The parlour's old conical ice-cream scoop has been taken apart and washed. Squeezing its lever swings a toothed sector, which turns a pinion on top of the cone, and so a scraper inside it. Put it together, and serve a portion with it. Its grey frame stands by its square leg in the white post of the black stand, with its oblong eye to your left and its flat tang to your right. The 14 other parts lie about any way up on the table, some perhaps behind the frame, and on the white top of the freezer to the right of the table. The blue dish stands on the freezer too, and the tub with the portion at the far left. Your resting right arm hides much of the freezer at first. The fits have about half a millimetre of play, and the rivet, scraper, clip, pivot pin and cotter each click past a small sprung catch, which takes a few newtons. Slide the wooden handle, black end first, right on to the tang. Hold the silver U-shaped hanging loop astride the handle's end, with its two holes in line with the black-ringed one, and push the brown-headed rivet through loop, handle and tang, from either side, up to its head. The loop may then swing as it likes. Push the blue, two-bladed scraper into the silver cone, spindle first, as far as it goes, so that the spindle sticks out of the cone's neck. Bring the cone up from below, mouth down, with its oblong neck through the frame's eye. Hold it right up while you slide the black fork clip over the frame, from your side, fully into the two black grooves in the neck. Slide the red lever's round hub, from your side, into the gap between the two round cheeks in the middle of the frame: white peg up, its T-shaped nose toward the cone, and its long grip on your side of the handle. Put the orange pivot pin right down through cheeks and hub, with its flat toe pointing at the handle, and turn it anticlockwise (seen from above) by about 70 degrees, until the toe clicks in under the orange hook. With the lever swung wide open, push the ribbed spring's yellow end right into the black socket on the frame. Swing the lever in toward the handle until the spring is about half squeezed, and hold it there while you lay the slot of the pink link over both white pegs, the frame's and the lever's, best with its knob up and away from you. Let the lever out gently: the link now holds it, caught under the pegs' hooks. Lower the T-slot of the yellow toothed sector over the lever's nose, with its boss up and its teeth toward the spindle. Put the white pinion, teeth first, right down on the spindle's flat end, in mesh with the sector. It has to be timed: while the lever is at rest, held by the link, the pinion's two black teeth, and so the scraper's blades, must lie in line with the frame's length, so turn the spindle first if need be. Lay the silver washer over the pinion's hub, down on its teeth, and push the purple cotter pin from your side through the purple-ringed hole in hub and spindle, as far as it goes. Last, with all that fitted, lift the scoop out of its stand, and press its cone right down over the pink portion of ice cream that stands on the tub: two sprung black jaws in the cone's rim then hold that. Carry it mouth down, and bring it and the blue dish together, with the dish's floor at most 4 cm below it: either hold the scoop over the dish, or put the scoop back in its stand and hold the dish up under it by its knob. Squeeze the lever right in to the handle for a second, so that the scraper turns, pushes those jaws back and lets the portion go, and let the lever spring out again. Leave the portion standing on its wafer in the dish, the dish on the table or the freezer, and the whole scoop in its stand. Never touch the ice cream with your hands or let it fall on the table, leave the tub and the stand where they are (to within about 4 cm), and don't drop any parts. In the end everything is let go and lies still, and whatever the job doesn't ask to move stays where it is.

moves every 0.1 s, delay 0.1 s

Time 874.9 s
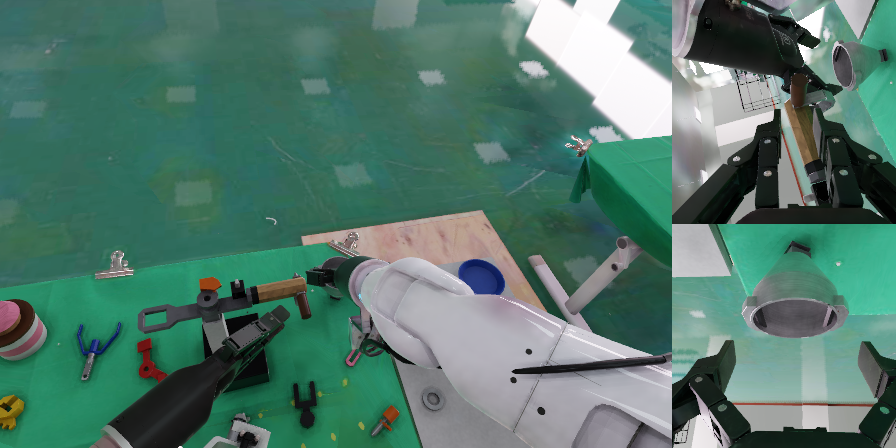C550 R514665364489577563401500483096e563572263 L490637323559522578472596494027e402575217

hold
hold
R499506502500499500500
R499511503500498500500
R498512502
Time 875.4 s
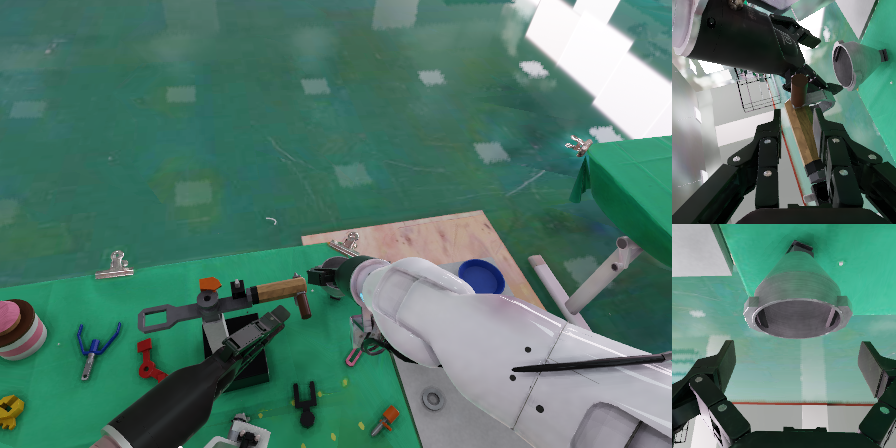C550 R515665364489577563401500483096e563571263 L490637323559522578472596494027e402575217

R496508499
R496507499500498500500
R497508500
R499510500
